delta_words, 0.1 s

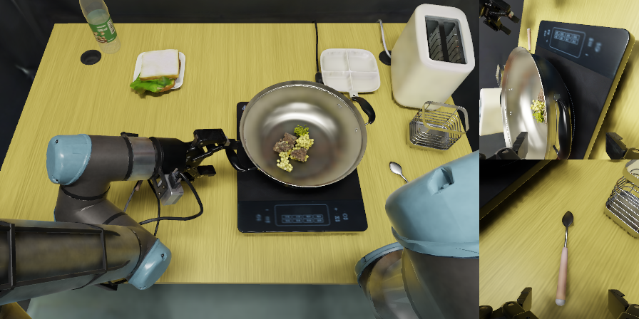R 464 691 247, -22 89 39, 83 -4 56, 88. L -32 619 334, 76 57 32, -53 82 -23, 88. Camera 758, 0 88 47, 100 0 0

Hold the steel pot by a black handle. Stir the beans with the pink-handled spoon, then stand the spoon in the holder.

R left 3 down 10 near 4 tipnear 1 cw 5 tipleft 3 L right 0 tipaway 0
